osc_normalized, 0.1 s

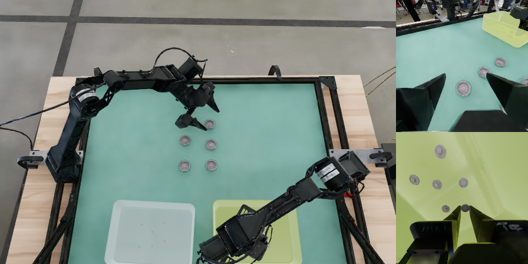R -208 -85 20, 3 -3 -100, -84 53 -4, 17. L 183 -17 61, -44 -69 -58, -85 52 3, 80. Camera -300 12 1017, 41 1 -91, 0 -100 -1

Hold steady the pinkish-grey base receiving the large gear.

[0.069, 0.009, 0.068, -0.002, 0.003, -0.005, 0.73, 0.000, 0.000, 0.000, 0.000, 0.000, 0.000, -1.00]
